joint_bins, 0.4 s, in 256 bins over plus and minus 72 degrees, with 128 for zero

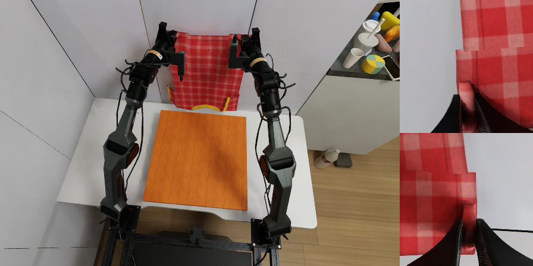R joints 18 119 -148 -3 36 -87, 575 -118 547, 95 29 -10, 9 2 100, 11. L joints -20 119 -148 5 38 88, 578 138 539, 96 -27 -10, -9 4 -100, 12. Camera -104 -17 1090, 47 3 -88, 10 -99 2

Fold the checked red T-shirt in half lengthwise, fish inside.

128 128 128 128 129 128 0 128 129 126 128 129 128 0
